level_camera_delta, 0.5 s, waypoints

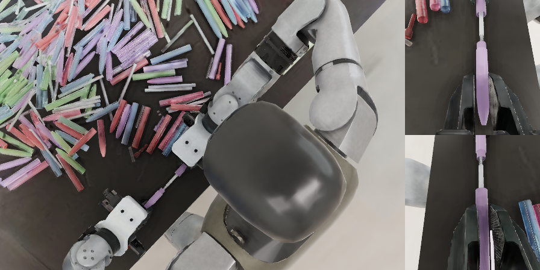R -30 1041 116, -48 70 -53, -74 0 68, 10. L -97 1045 43, 52 65 55, 74 -1 -68, 10. Camera 1057, 0 99 16, 100 0 0

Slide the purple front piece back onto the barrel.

R500500500500500500493 L507500508501500500493
